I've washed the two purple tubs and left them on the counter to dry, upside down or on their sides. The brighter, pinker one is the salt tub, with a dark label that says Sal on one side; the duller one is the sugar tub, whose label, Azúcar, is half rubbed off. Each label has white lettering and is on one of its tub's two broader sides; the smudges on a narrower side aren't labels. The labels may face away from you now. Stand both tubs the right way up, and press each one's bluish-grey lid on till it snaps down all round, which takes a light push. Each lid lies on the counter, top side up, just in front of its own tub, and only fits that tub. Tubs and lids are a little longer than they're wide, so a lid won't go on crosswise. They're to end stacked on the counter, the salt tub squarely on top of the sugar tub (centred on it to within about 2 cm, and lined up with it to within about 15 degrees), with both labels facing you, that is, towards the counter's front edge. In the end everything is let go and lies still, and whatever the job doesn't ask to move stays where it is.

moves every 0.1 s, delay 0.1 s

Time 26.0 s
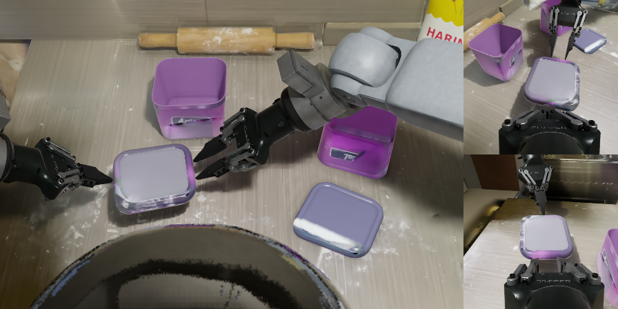C554 R484685383421560489487501599031e600608331 L453685378563573527540499408000e360613282

R503457529501504502500 L510461534500505499500
R503468530501503501500 L510472535501504499500
R502479530501503501500 L510482535501504499500
R500488523 L508491527500503500500e517479529
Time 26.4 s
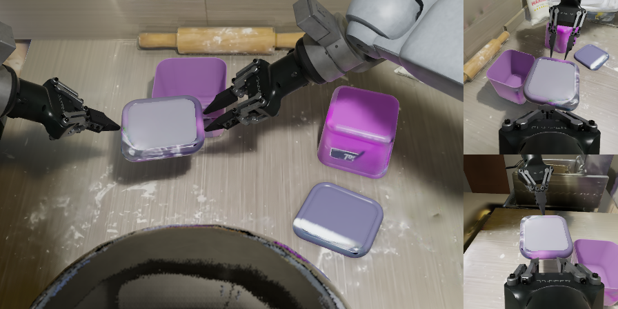C554 R488673396420560494493500600031e598604331 L457674392565572523534500406000e366604296

R501494523500502501500 L509496527500503500500e519482530
R501499527500503502500 L509501531500504500500
R502502528500503502500 L510504532499503499500
R501501527500503501500 L510503532499503499500
